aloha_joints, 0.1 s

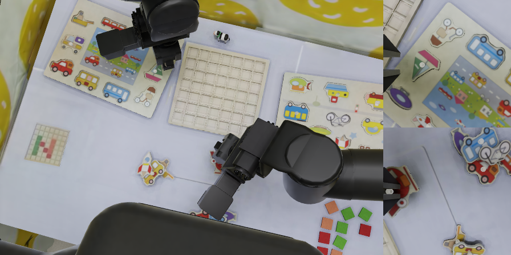R joints -73 -40 116 -133 25 28 62, 211 -40 74, -5 15 -99, 33 94 12, 7. L joints -96 24 -123 -87 -80 -61 -5, 405 152 73, -3 3 -100, 85 52 -1, 17. Camera 149 20 821, 15 4 -99, 26 -97 0
[-1.680, 0.412, -2.151, -1.520, -1.388, -1.070, -0.093, 0.16, -1.267, -0.701, 2.019, -2.326, 0.445, 0.496, 1.081, 0.06]

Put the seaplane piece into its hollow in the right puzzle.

[-1.680, 0.412, -2.151, -1.520, -1.388, -1.070, -0.093, 0.16, -1.405, -0.719, 2.093, -2.268, 0.524, 0.148, 1.048, 0.00]
